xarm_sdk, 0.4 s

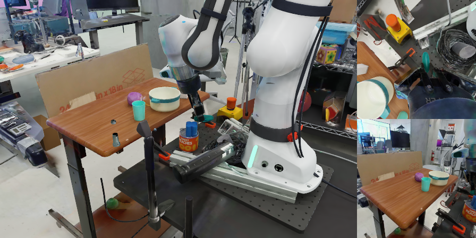R 268 -30 43, -17 -28 -95, -76 64 -5, 23. Camera -257 693 509, 58 -67 -47, -75 -66 0
arm.set_servo_cartesian([268.3, -30.3, 42.8, -176.9, -18.5, -131.1])
arm.set_gripper_position(218)

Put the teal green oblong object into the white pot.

arm.set_servo_cartesian([333.0, -41.7, 76.2, -175.1, -19.5, -128.4])
arm.set_gripper_position(0)
